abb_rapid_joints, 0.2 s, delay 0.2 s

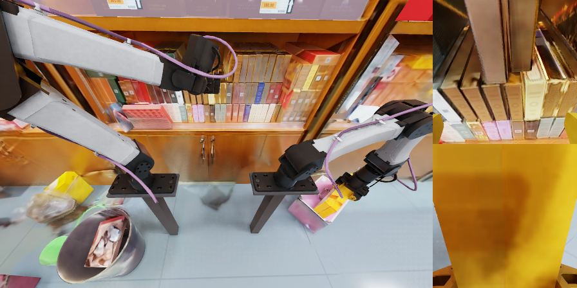R joints -80 156 89 -23 -2 -23, 75 -632 287, 3 1 -100, -84 -54 -3, 50. L joints -52 66 42 -4 -50 -18, 297 51 734, 95 1 -30, -1 -100 -6, 92. Camera -252 5 928, 73 -3 -69, -2 -100 1
T_ROB_R: MoveAbsJ [-79.7,156.4,89.0,-23.1,-1.8,-22.6], vmax, fine, tool0;
T_ROB_R: g_MoveTo 49.9;
T_ROB_L: MoveAbsJ [-52.2,66.5,42.2,-3.5,-49.8,-18.0], vmax, fine, tool0;
T_ROB_L: g_MoveTo 91.8;

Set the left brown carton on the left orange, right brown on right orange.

T_ROB_R: MoveAbsJ [-80.2,157.3,90.3,-22.8,-0.6,-23.6], vmax, fine, tool0;
T_ROB_R: g_MoveTo 8.9;
T_ROB_L: MoveAbsJ [-51.3,67.5,44.0,-0.9,-48.7,-17.5], vmax, fine, tool0;
T_ROB_L: g_MoveTo 93.0;
